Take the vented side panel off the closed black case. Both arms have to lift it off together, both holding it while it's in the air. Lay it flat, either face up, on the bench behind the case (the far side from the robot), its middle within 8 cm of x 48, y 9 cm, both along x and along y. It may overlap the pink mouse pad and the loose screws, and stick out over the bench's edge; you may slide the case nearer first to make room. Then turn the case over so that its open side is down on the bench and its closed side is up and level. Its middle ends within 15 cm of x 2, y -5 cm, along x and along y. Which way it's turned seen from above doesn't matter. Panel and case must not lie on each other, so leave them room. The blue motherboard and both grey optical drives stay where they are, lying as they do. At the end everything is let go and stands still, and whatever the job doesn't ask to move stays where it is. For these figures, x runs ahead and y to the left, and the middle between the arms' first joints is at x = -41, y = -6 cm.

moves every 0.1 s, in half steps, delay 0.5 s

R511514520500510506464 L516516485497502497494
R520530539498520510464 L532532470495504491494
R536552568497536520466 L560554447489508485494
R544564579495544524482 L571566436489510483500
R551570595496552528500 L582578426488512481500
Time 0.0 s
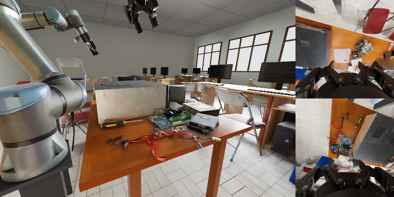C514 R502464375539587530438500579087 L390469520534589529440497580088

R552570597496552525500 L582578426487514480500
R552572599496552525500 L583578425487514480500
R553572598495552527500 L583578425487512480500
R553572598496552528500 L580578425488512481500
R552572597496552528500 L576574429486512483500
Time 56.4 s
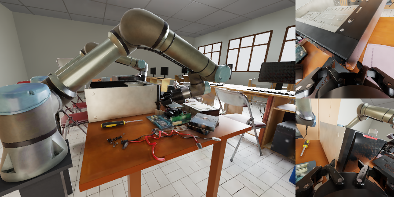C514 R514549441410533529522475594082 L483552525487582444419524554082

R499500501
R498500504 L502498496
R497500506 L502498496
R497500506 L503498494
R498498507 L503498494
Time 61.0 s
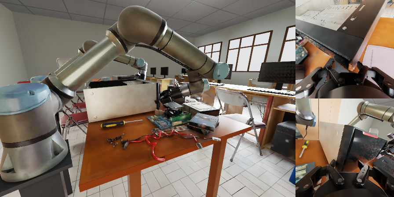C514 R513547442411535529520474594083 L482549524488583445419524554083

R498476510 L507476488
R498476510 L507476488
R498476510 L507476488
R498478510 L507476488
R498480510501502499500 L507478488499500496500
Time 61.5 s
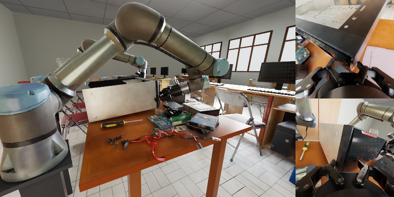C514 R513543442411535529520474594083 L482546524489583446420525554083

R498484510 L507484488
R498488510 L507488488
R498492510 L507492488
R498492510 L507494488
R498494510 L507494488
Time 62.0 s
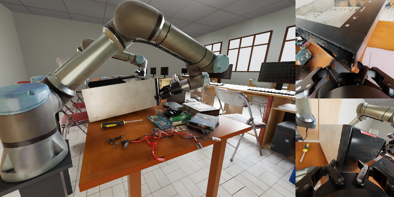C514 R513540442411536529520474594083 L482542524489583446420525555083

R498494510 L507494488
R498494510 L507494488
R498494510 L507492488
R498490510 L507490488
R498486510 L507486488
R497480508 L506480489
R497476508501502499500 L506476489
R498474510 L506476489
R498476510 L506476489
R498476510501502499500 L506476489499500496500
R497476508 L506474489
R498476510 L506474489
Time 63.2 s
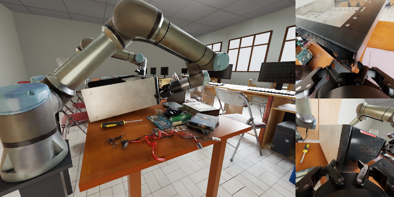C514 R513537441411536529520473594083 L482540524490584446420526555083

R497476508501502499500 L506476489
R498476510 L506474489
R497476508 L506474489499500496500
R497476508501502499500 L506476489
R498474510 L506474489
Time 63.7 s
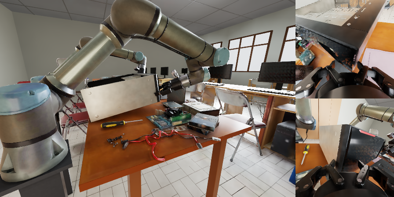C514 R512534441412537529520473594083 L482536524491584447421526555083

R498476510 L507476490
R498476510 L506476489
R498476510501502499500 L506476489499500496500
R498474510 L506474489
R498474510503502497500 L506474489
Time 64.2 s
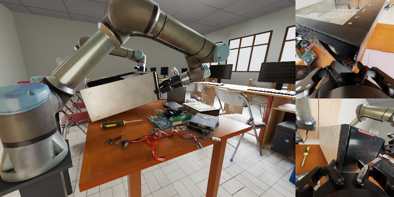C514 R512530441412538529519472594083 L481532523492584447421527555083

R497476508 L506476489
R497476508 L506476489
R497476508 L506476489
R498474510501502499500 L506474489499500496500
R498474510 L506474489
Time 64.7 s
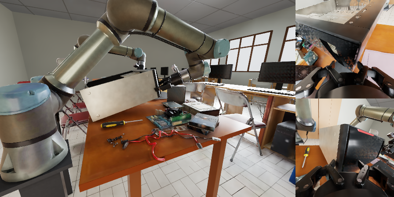C514 R512526441413538529519472594083 L481529523493585447421528555083

R498474510 L506476489
R497476508501500499500 L506476489
R497476508 L506476489
R495476510503502497500 L506476489499500496500
R495476510 L506478489
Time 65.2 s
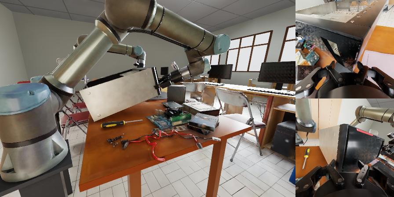C514 R512523441413539530519471594083 L481525523493585448422528555083

R495478510 L506478489
R498484510 L506486489
R498488510 L506490489
R498490510 L506492489
R498492510 L506492489
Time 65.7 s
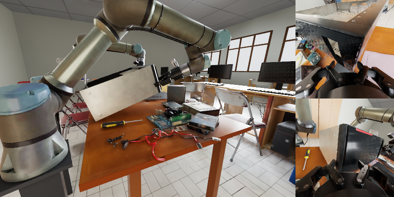C514 R512519441413540530518470594083 L481521523494585448422529555083

R498492510 L506492489
R498492510 L506494489
R498492510 L506494489
R498492510 L506492489
R498488510 L506490489
R498484510 L506486489
R497480508501502499500 L505480490
R497476508 L505476490499500496500
R496474507502500496500 L505474490
R496474507 L505476490
R496474507 L503476489
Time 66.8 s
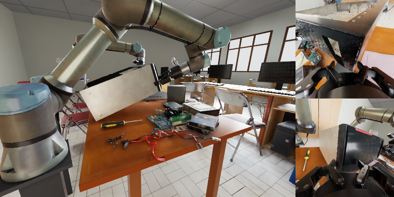C514 R512517441414540530519470594083 L481520523495585448422529555083

R496476507 L503476489500500497500
R496476507503502497500 L503476489
R500500500500500500500 L500500500500500500500
R500500500 L500500500500500500500
R505518490 L501500501
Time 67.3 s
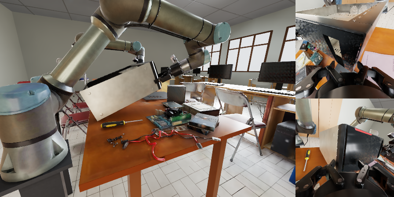C514 R512514441414542530518469594083 L481516523496585448422530555083

R504512493 L500496500
R503514497
R503516497
R500508500
hold
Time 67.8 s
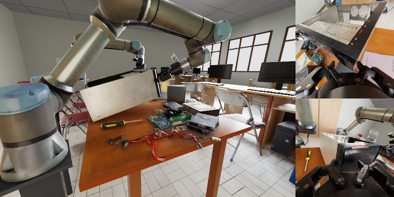C514 R512514440414542530518469593082 L481514523496586449422530555082

hold
hold
hold
R507470496 L490472495504502496468
R513440491 L479446492509504495468
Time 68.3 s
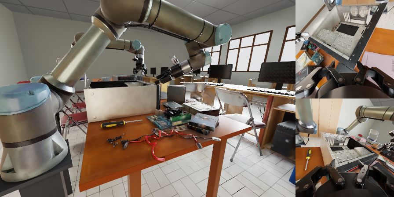C514 R512516439414542530518469594082 L481514523497586449422530555082

R519396482500498489500 L469422461519508488469
R519374477499496479500 L468420431526512484486
R512366472500494456500 L477446390529514478500
R505374468498494442500 L487476372532514478500
R498384466498492431500 L496500358532514478500
R495388466497490429500 L498500360532514478500
R495392469498490431500 L499502361529514478500
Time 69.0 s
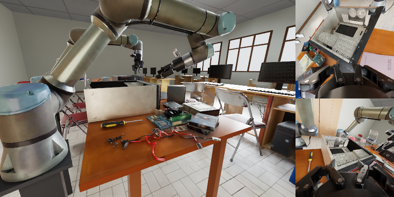C514 R514504437415544529516469594082 L477504518499589455426530560050

R494388467497490429500 L498502360529514478500
R497390467498492431500 L498500360530514480500
R497388467497490429500 L498500360530514480500
R497388467498490431500 L498502360530514480500
R497388467497490429500 L499504358530514480500
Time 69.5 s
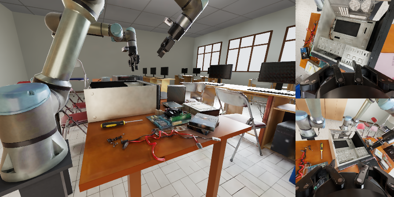C514 R516476430444579524494468595082 L475499488512597478439525575050

R495392469499492432500 L509514363530512480500
R497394470498492433500 L517526363528512480500
R497410476499492446500 L530546376523510484500
R496426479499494455500 L536556387520510487500
R498460489499496476500 L538556412516506491500
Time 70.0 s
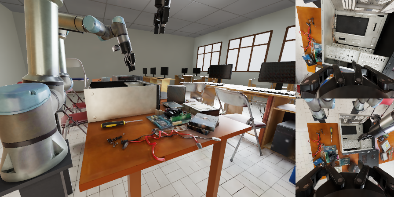C514 R515451422494598519472480594082 L474500456527596499451514586050

R497484494499498490500 L531546427513506491500
L518528461507502496500
L506512483
L501502501
hold
